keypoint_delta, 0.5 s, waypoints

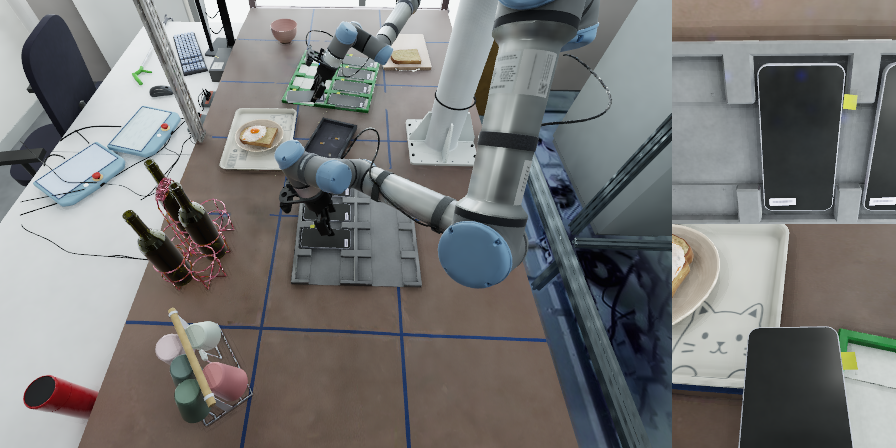R -109 925 1336, -47 88 -2, -4 0 100, 76. L -19 897 637, 32 95 0, 4 -1 100, 88. Camera 995, -1 82 58, 100 1 0

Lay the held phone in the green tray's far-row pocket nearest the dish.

R488521563484498572516498488 L500501500499499500499499500
